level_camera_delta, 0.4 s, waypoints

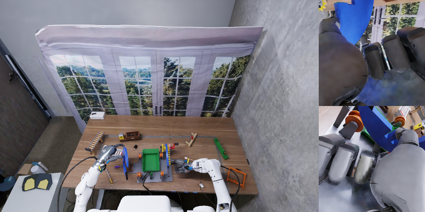R 53 1188 567, -100 5 -6, -4 -100 -2, 38, tips -75 -138 227, -73 -187 229, -35 -148 128, -15 -150 123, 1 -156 117. L -278 1101 621, 63 67 38, -17 -36 92, 46, tips -61 143 221, -62 201 222, -27 155 120, -5 155 118, 13 161 109. Camera 1312, -1 71 70, 100 1 0

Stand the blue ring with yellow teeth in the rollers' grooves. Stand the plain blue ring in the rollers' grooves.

R456513503497501505462i500500500m500500500 L541483506512512489454t500500500i500499500m500500500l500500500
